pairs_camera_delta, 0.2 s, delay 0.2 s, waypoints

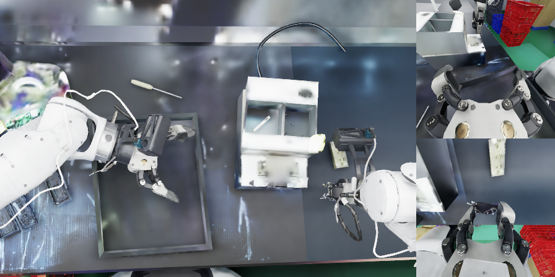R 279 108 909, -9 7 99, 100 -1 9, 48. L -37 56 846, 93 30 21, -23 93 -29, 120. Camera 958, 9 -20 -98

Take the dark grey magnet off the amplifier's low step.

R: position x=+1 y=+22 z=+57 rotation rx=-0.6 ry=-0.4 rz=+0.1 grip=-12 | L: position x=+0 y=-1 z=+0 rotation rx=+0.0 ry=+0.0 rz=+0.3
